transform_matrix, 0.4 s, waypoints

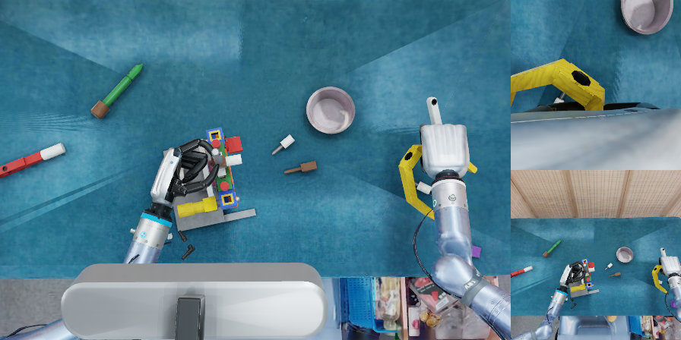R 447 -371 155, 15 19 -97, 99 5 16, 16, tips -14 96 110, -33 107 139, -35 76 91, -47 74 74, -61 70 60. L 401 38 250, 23 -92 31, 97 24 1, 13, tips 6 97 111, 29 106 142, 31 83 91, 43 84 73, 56 79 58. Camera 235 -33 1152, 16 0 -99, 1 -100 0
right matrix: -0.081 0.986 0.149 0.447 0.981 0.052 0.189 -0.371 0.178 0.161 -0.971 0.155; gripper: 0.016; thumb: -0.014 0.096 0.110; index: -0.033 0.107 0.139; middle: -0.035 0.076 0.091; ring: -0.047 0.074 0.074; little: -0.061 0.070 0.060
left matrix: 0.088 0.969 0.229 0.401 -0.295 0.245 -0.924 0.038 -0.951 0.013 0.308 0.250; gripper: 0.013; thumb: 0.006 0.097 0.111; index: 0.029 0.106 0.142; middle: 0.031 0.083 0.091; ring: 0.043 0.084 0.073; little: 0.056 0.079 0.058

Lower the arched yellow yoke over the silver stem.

right matrix: -0.380 0.881 0.283 0.449 0.813 0.172 0.557 -0.234 0.442 0.441 -0.781 0.231; gripper: 0.000
left matrix: 0.088 0.969 0.229 0.401 -0.295 0.245 -0.924 0.038 -0.952 0.013 0.307 0.250; gripper: 0.000; thumb: 0.007 0.097 0.111
